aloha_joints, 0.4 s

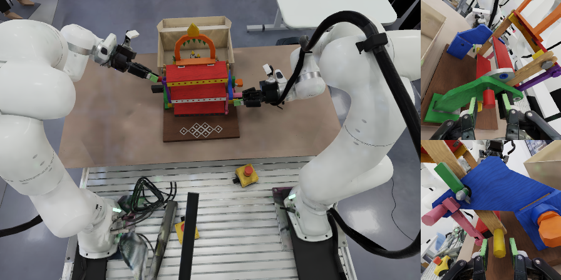R joints 10 15 -11 -144 85 93 -128, 388 -158 80, -6 99 -14, 87 -2 -50, 38. L joints -51 13 52 -123 -68 83 92, 441 152 181, -36 -86 -35, -70 1 71, 42. Camera -193 -21 939, 43 -2 -90, -7 -100 -1
[-0.891, 0.231, 0.903, -2.139, -1.195, 1.456, 1.614, 0.51, 0.174, 0.261, -0.187, -2.520, 1.491, 1.622, -2.231, 0.46]

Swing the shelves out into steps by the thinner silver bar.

[-0.904, 0.227, 0.895, -2.151, -1.206, 1.475, 1.615, 0.02, 0.186, 0.262, -0.175, -2.524, 1.519, 1.637, -2.234, 0.00]
